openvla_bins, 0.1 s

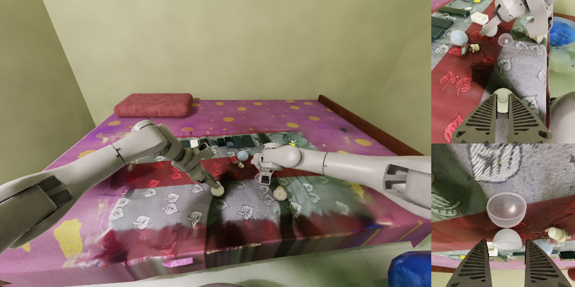R 237 106 900, 14 18 97, -98 -10 16, 80. L -1 176 759, 52 57 63, 39 50 -77, 24. Base. Camera 615, 0 -84 -54

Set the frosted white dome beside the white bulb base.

128 128 128 128 128 128 154 128 128 128 128 128 128 42 128 128 128
